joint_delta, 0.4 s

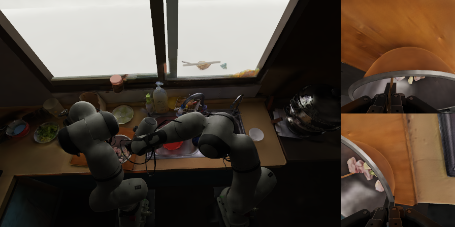R joints 34 35 29 -112 27 159 47, 291 328 96, -19 46 -87, -31 -87 -39, 3. L joints 12 23 19 -121 -12 102 -1, 336 475 97, -50 -41 -76, 63 -77 0, 5. Camera -137 50 1235, 54 0 -84, -3 -100 -2

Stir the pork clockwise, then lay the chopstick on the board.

R500500500500500500500497 L468515471528464491454495
